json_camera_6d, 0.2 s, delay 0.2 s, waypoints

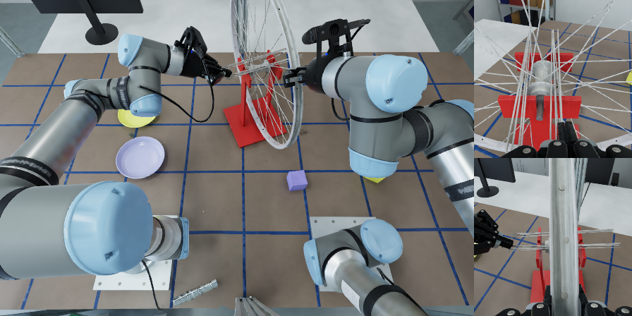R 143 -213 617, -26 -35 90, 94 -31 15, 24. L -31 -270 792, 78 -1 62, 35 83 -43, 4. Camera 942, 0 -46 -89
{"right": {"position": [0.143, -0.213, 0.617], "rotation": [-0.224, -0.887, -0.404, 0.939, -0.308, 0.153], "gripper": 0.024}, "left": {"position": [-0.031, -0.270, 0.792], "rotation": [0.512, -0.554, -0.656, 0.353, 0.832, -0.427], "gripper": 0.004}}

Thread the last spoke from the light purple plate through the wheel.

{"right": {"position": [0.142, -0.213, 0.616], "rotation": [-0.227, -0.888, -0.401, 0.939, -0.309, 0.153], "gripper": 0.000}, "left": {"position": [-0.027, -0.274, 0.798], "rotation": [0.504, -0.553, -0.663, 0.354, 0.833, -0.425], "gripper": 0.000}}
